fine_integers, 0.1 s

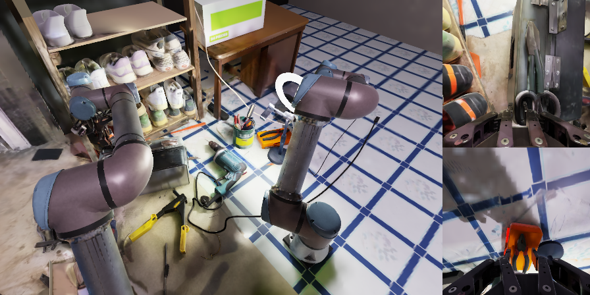R 515 -646 133, 7 45 -89, -99 15 0, 42. L 746 259 215, -7 2 -100, -97 24 7, 21. Camera -133 232 961, 58 -37 -72, -54 -84 0
51460,-64631,13309,-17910,20903,4324,4240,74575,25932,21531,19054,-24436,-965,2117

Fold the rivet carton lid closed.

51459,-64627,13299,-17907,20906,4327,4242,74576,26090,24851,19055,-24436,-909,2105
